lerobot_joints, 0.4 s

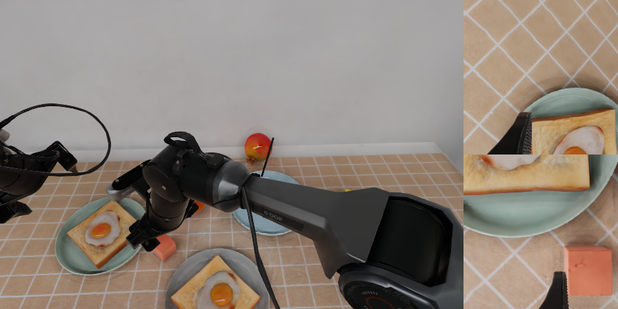R joints 54 135 -115 -3 58 8, 320 143 77, 22 25 -94, 76 -65 1, 62. L joints 10 90 -55 -1 30 -40, 370 357 137, 49 9 -87, 67 -67 31, 96. Camera 18 22 544, 73 -1 -68, -1 -100 1
{"right_j1.pos": 54.1, "right_j2.pos": 134.9, "right_j3.pos": -115.1, "right_j4.pos": -3.1, "right_j5.pos": 58.0, "right_j6.pos": 8.1, "right_grip.pos": 64, "left_j1.pos": 10.1, "left_j2.pos": 90.1, "left_j3.pos": -55.5, "left_j4.pos": -1.1, "left_j5.pos": 30.4, "left_j6.pos": -39.5, "left_grip.pos": 99}

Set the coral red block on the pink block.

{"right_j1.pos": 54.7, "right_j2.pos": 135.5, "right_j3.pos": -115.1, "right_j4.pos": -2.8, "right_j5.pos": 58.8, "right_j6.pos": 7.9, "right_grip.pos": 64, "left_j1.pos": 10.3, "left_j2.pos": 90.3, "left_j3.pos": -55.5, "left_j4.pos": -1.1, "left_j5.pos": 30.4, "left_j6.pos": -39.5, "left_grip.pos": 100}
